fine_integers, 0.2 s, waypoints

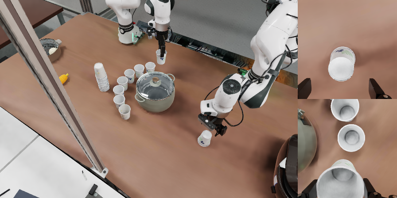R 198 -81 201, 6 4 -100, -78 -62 -7, 72. L 530 411 137, 0 -2 -100, -32 -95 1, 89. Camera 1142 422 1090, -51 -33 -80, -53 85 -1
19826,-8060,20106,-27784,13365,-532,7227,52955,41106,13655,30840,-5134,19,8915

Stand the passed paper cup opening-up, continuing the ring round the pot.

19776,-7658,17814,-28089,14146,-16,3219,53282,41186,11254,30961,-5287,-113,8947
